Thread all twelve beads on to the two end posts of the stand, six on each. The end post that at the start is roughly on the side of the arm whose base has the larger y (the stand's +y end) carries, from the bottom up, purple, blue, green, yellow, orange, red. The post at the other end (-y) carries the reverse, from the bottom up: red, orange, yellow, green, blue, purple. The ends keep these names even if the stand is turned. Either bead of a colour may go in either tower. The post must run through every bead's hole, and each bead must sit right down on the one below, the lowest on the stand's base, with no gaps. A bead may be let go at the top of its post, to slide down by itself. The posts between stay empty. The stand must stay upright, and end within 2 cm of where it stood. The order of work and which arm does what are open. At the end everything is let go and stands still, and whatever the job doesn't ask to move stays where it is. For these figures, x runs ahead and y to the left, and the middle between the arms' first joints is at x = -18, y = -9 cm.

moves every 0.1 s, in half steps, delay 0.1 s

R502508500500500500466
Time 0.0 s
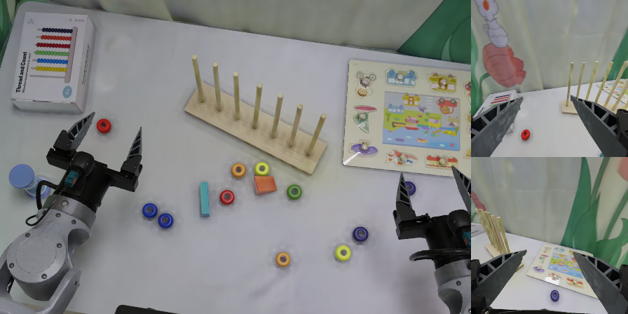C573 R581725307490526596599496511078e575689170 L458726328529526592595503469079e406698198

R502516502500500500466
R504532501488500500479
R507544503476502500495
R507552505467504497500
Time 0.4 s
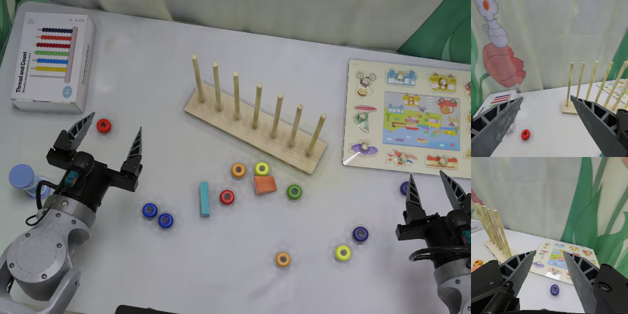C573 R582732306492535593599497510045e577689172 L458726328529526592595503469079e406698198

R505560505463502498500
R503558508463500498500
R507560507463502498500
R506558509463502498500
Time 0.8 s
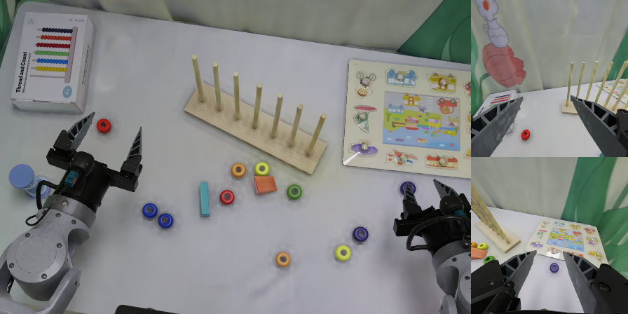C573 R584746306494561579600499508044e584690179 L458726328529526592595503469079e406698198

R506560511463502498500
R506552513467502497500
R506542513473502498500
R504532511479502497500
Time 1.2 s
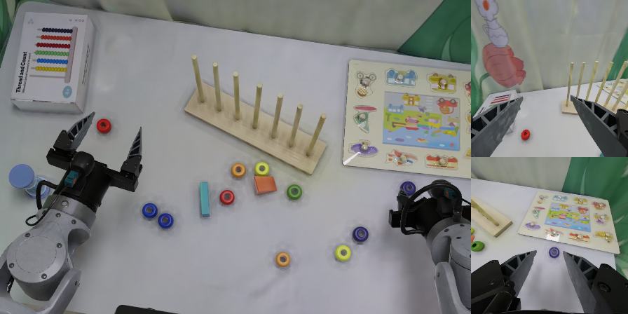C573 R585758307496579561600500506044e589693189 L458726328529526592595503469079e406698198

R504516510489502498500
R501512508492500499500e522488525
R502520502490500500500e527484526
R506520501489500498500
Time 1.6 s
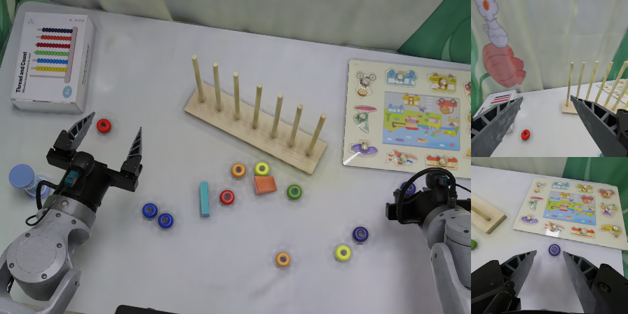C573 R585762308497584554600500505044e592694195 L458726328529526592595503469079e406698198

R502516502492500499500
R501512504494500499500e518488521
R500508502e521480517
R505506503
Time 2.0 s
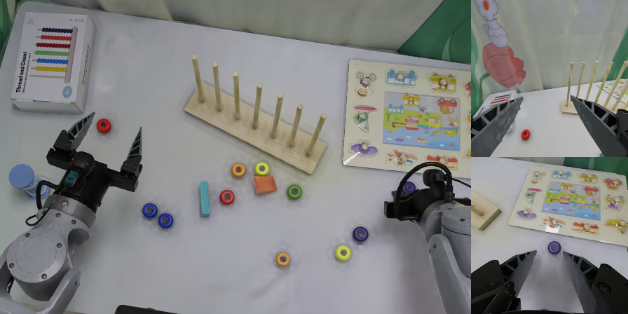C573 R585765308498587550600500504044e594693199 L458726328529526592595503469079e406698198

R502510502
R502514502
R500508500e512486508
Re513486506
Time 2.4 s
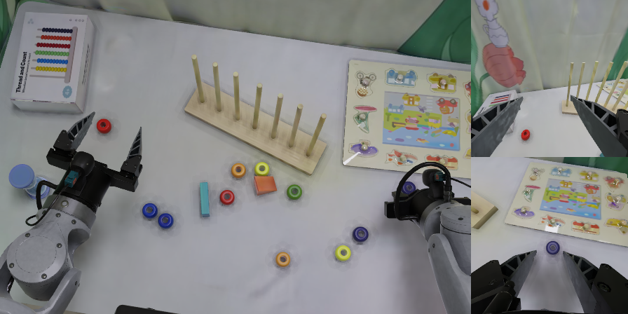C573 R585767308498587550600501504044e596692200 L458726328529526592595503469079e406698198

hold
hold
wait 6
R504490511500512500500
R506482521500524502500
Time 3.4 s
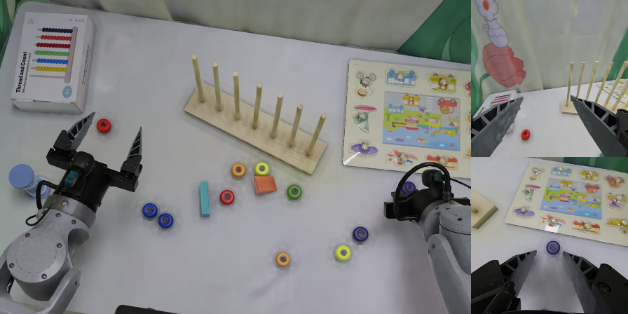C573 R586767308501587549600499501044e596692201 L458726328529526592595503469079e406698198

R500488524503522504500
R499502516502514502500e500506514
R499512508500510502500e513490514
R509514503500508498500
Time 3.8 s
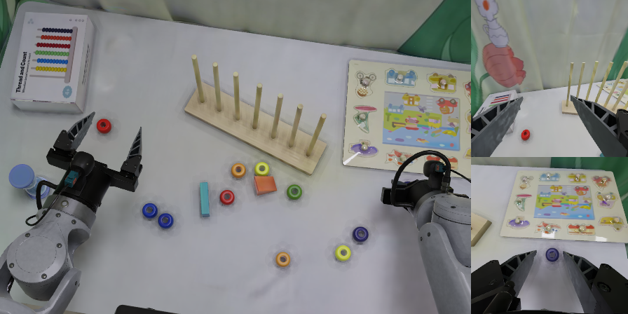C573 R586766311505587550599501489044e593696203 L458726328529526592595503469079e406698198

R507512505500510500500
R501512504500508500500
R498506502e508494509
Re514488508
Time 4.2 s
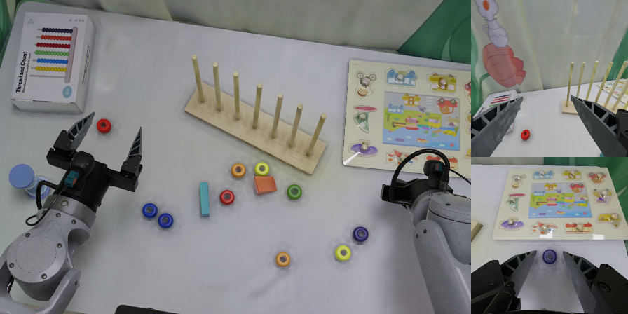C573 R586768312508586550599501483044e593697204 L458726328529526592595503469079e406698198

R506500499
hold
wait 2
R500506500
R500512500
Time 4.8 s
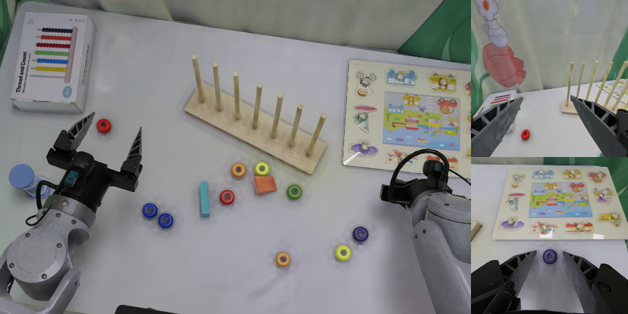C573 R587769312508586550599500484044e594696204 L458726328529526592595503469079e406698198

R500510498
R500508498e512488508
R500512498e514486510
R504508499
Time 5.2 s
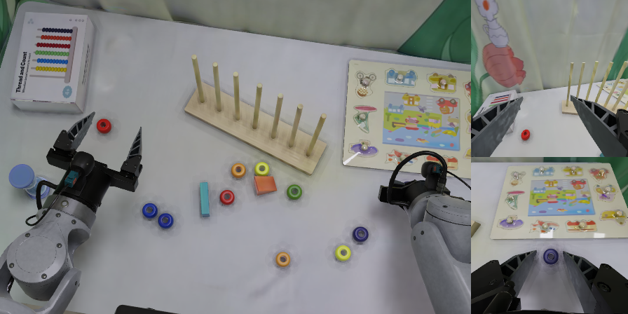C573 R587771312508586550599500484044e595695205 L458726328529526592595503469079e406698198

R502508500
R500512500
R500510500
R498508500e507494507
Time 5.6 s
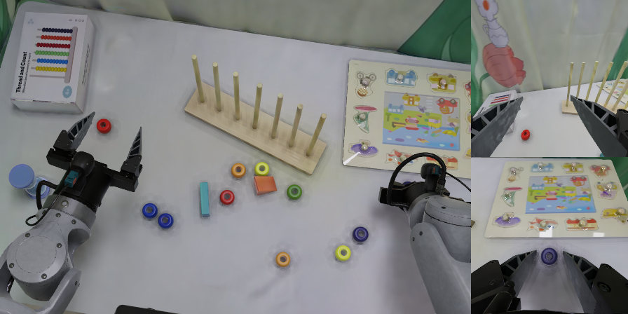C573 R587773312508587549599500484044e596694206 L458726328529526592595503469079e406698198

R500510500e508494509
R504508497
R502504500498500500460
R500502502500500500460
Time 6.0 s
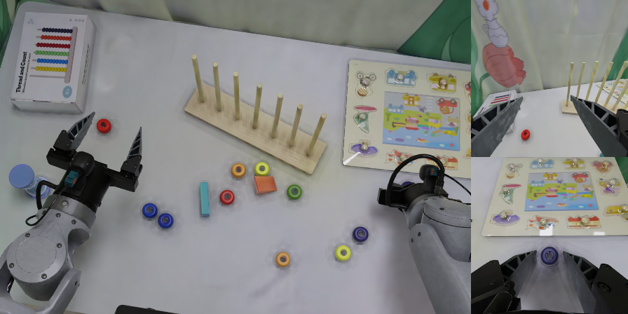C573 R587774312508587549599500484030e596694206 L458726328529526592595503469079e406698198

R498500500500502500471
R498502498500500500474
R496500501500500502474
R502500500500500500474
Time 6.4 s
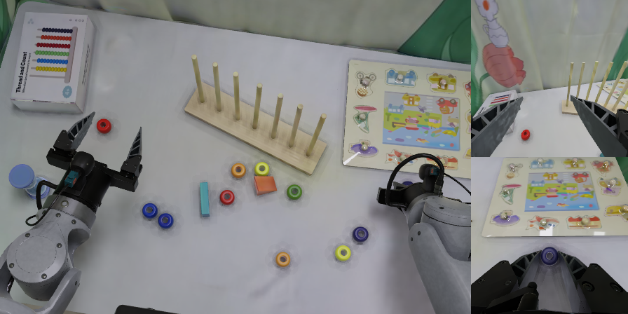C573 R587774312508587549599500484027e596694206 L458726328529526592595503469079e406698198

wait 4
R496486499
R491472497
R474450500500496500490
R459436499500492500490
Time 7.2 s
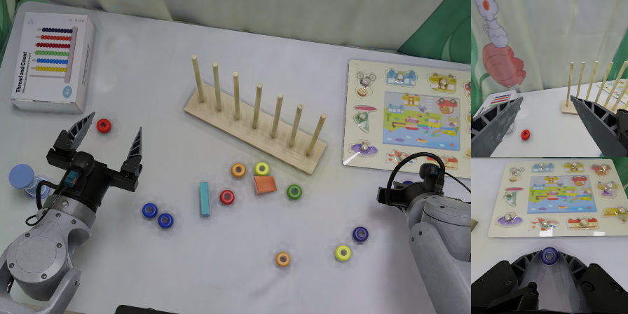C573 R585769311508587549599500484027e597693206 L458726328529526592595503469079e406698198

R433426501502486500490
R415424502502484500490e514482512
R402426507502482502490e513490526
R402428511502480500490
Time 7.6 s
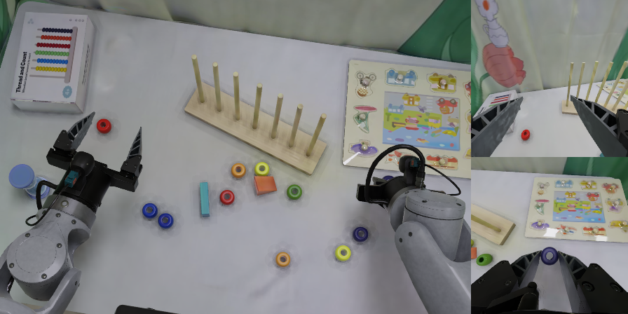C573 R569755311503587549600500494027e598692208 L458726328529526592595503469079e406698198

R397432515502480500490
R392432522504480501490e490526559
R389430529505480503490e490522575
R400428531504480499490
